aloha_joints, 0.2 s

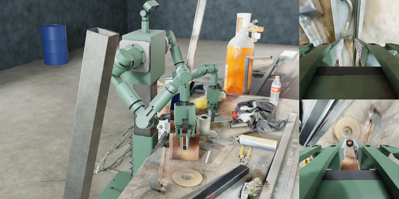R joints 140 -72 79 97 33 -139 -88, 437 -522 166, 3 1 -100, -95 -32 -3, 18. L joints -116 -114 137 -80 -5 114 -88, 470 119 51, 0 0 -100, 57 -82 0, 32. Torso joints 355. Base. Camera 721 -1844 892, -31 89 -34, 94 33 0
[-2.032, -1.982, 2.389, -1.392, -0.092, 1.991, -1.532, 0.37, 2.442, -1.255, 1.375, 1.687, 0.582, -2.430, -1.542, 0.21, 0.355, 0.000, 0.000, 0.000]

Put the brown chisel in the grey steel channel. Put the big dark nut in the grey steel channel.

[-2.052, -1.980, 2.394, -1.403, -0.110, 2.014, -1.544, 0.37, 2.525, -1.351, 1.312, 1.655, 0.573, -2.456, -1.474, 0.05, 0.355, 0.000, 0.000, 0.000]
